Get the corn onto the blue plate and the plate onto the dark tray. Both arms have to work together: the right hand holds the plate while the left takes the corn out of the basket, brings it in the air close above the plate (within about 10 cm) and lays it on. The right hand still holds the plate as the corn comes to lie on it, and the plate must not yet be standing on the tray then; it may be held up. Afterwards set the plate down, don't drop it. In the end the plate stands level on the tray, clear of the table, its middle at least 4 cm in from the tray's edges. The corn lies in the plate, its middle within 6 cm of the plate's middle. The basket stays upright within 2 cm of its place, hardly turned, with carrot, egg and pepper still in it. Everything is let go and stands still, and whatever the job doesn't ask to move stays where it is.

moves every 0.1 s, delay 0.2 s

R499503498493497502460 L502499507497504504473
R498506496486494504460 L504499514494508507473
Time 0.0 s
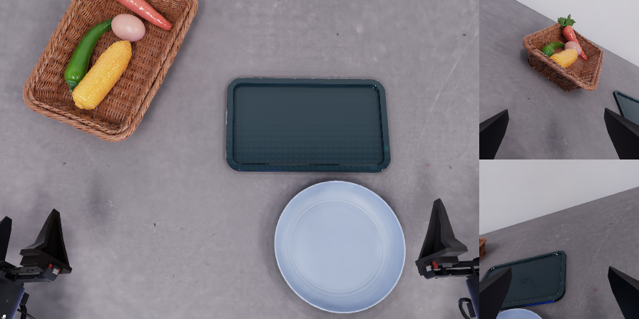C574 R579654284489514598593535506088 L438658280517530594589454499088

R496508493483492505460 L507492525494511510485
R494512491482491504469 L508488533496512511500
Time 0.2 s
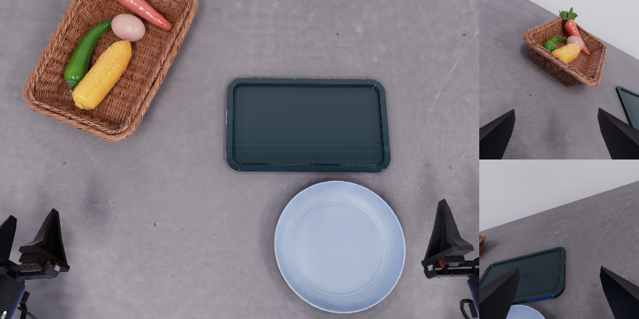C574 R580655284487520597593537505064 L439660281519536591590456499070

R494514490481491504482 L508489536496512511500
R494513489481491504494 L508490536496512511500
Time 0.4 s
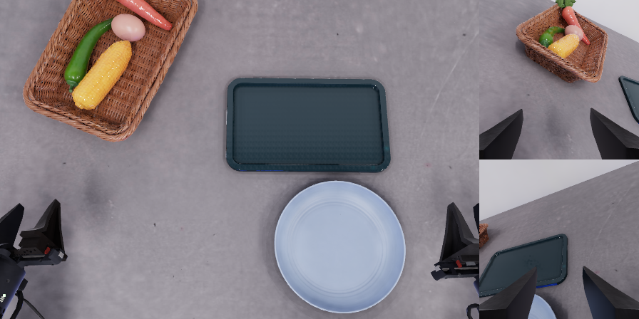C574 R579657282482531593591541504036 L440660286523543587592461496062

R494512489482491504500 L509492535495512510500
R495513489482491504500 L509494535494512510500
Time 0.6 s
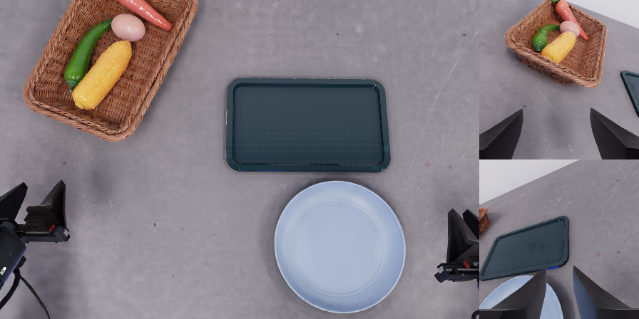C574 R578659280476542588590544503024 L441659292526549583594467491062

R495513490483491504500 L510497534493512510500
R495512490483491504500 L509500532492512510500
